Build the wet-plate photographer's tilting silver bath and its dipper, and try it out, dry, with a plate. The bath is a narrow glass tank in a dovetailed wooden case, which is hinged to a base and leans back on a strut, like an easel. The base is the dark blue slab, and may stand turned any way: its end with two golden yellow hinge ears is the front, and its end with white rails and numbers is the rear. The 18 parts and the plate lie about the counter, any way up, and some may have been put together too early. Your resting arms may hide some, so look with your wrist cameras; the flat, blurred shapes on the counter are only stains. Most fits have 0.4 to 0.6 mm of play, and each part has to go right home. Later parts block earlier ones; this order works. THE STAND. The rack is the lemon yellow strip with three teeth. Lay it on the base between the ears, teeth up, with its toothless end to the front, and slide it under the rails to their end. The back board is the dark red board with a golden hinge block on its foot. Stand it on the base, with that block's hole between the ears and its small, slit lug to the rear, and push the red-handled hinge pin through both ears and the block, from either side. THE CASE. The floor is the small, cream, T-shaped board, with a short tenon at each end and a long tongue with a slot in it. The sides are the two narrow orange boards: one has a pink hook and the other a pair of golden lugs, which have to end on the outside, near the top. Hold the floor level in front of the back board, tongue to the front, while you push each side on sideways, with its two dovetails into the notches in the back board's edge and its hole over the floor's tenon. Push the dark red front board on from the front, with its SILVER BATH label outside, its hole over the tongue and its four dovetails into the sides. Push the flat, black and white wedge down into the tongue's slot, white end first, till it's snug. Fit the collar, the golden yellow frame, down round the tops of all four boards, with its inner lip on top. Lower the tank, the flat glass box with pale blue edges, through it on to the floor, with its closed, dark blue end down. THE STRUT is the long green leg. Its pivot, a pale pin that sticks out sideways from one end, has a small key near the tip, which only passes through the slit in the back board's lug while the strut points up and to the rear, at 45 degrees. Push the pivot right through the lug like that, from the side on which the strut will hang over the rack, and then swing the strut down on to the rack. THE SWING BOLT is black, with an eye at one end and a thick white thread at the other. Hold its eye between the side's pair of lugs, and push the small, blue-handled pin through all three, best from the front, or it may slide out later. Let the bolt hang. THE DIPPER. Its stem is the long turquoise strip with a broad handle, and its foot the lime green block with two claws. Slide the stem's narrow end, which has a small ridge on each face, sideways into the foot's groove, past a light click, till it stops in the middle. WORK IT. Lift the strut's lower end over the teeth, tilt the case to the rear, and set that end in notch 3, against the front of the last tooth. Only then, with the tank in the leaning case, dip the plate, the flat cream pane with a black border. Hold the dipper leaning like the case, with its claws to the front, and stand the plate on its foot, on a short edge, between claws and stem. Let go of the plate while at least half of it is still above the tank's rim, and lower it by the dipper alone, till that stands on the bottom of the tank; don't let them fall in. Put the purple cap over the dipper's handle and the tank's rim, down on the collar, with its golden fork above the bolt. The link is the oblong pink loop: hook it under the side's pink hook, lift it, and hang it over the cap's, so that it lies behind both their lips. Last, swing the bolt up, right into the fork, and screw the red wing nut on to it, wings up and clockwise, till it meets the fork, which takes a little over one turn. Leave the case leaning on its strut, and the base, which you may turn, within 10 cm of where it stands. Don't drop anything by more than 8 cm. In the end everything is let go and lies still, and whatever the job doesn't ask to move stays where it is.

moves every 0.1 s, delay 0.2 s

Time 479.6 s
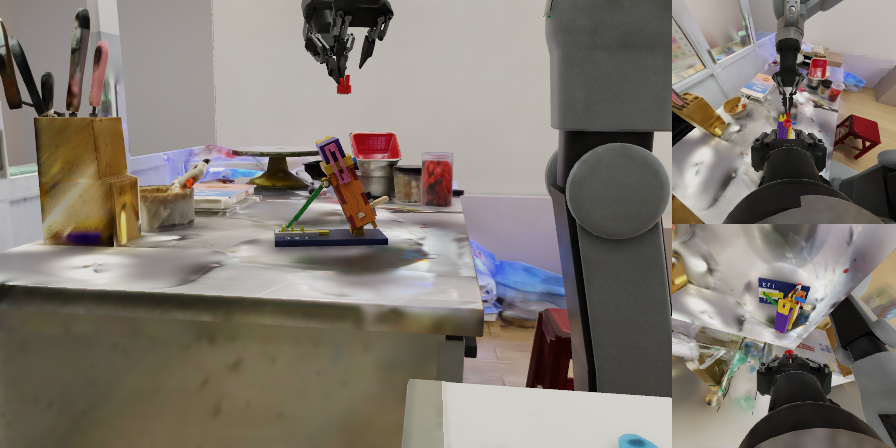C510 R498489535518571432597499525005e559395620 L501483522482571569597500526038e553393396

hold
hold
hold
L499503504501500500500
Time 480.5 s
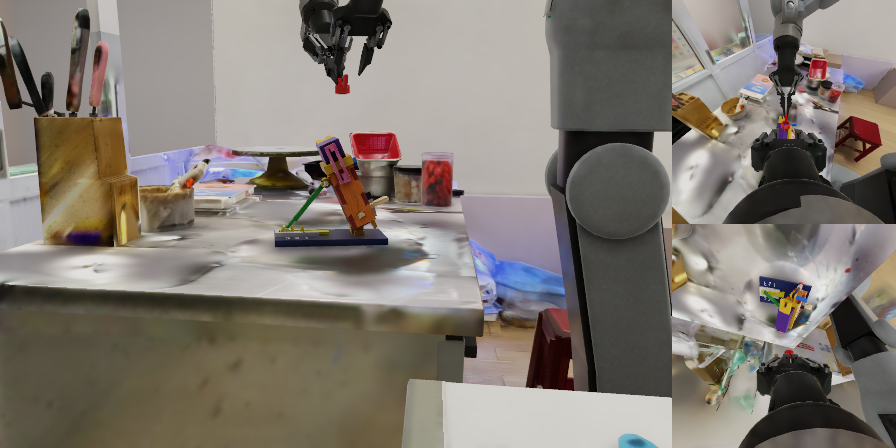C510 R498489535518571432597499525005e558396620 L500487526482569570597499525038e549393400

L497505505
L497505505
L497505505
L497504505
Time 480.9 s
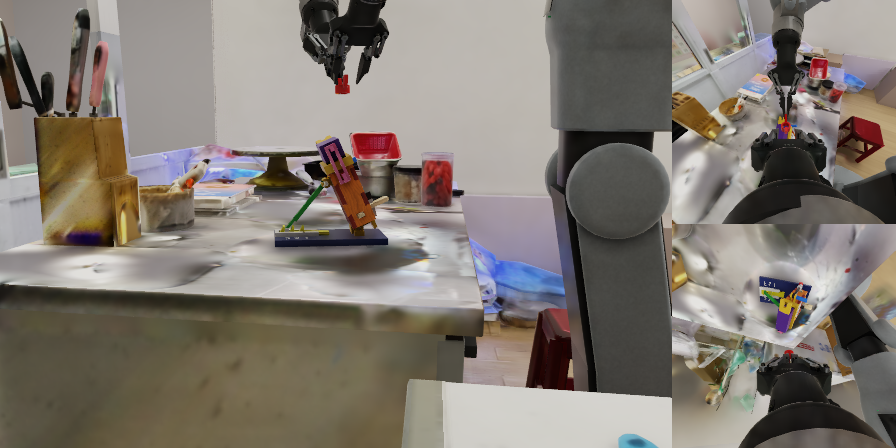C510 R498489535518571432597499525005e558396620 L500490529482570570597499525038e545393403

L498502504
L498502504
L497503504
L497504504
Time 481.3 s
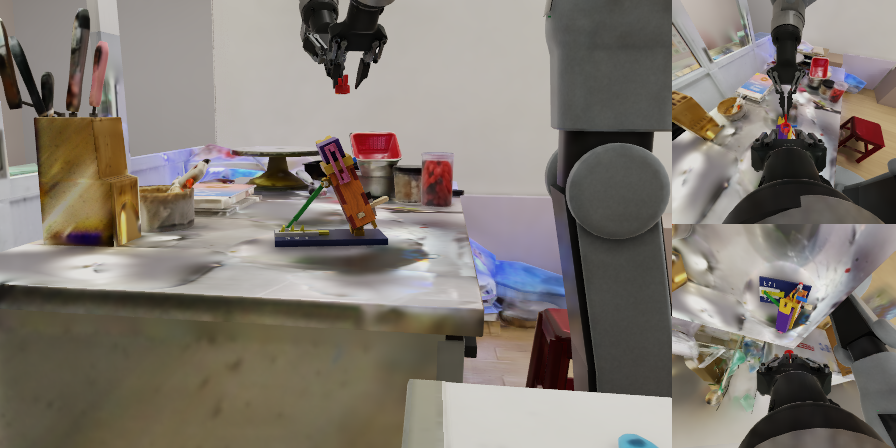C510 R498489535518571432597499525005e558396620 L499491531482569570597499525038e543393405

L498501502500500500462
L499500501500500500462
L498499500500500500473
L499499500500500500476
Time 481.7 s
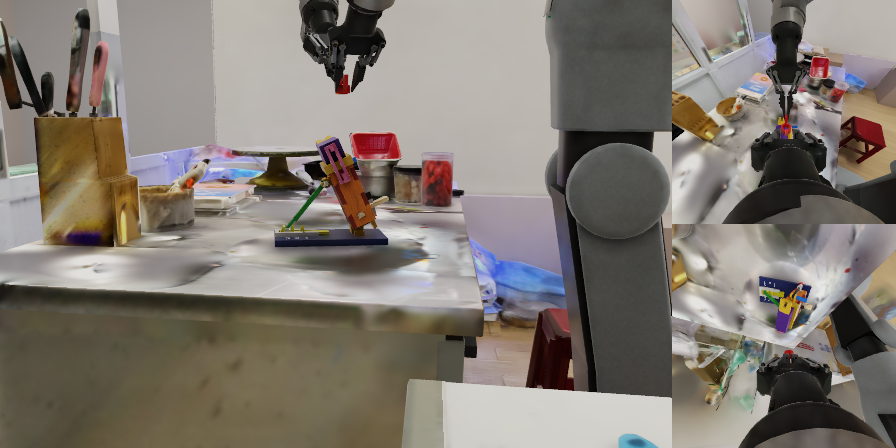C510 R498489535518571432597499525005e558396620 L499492531482570570597499525024e542393406

L499499501500500500476
L499499501500500500476
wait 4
R500500500500500500514
R500500500500500500511
R500500500500500500508
L500502499
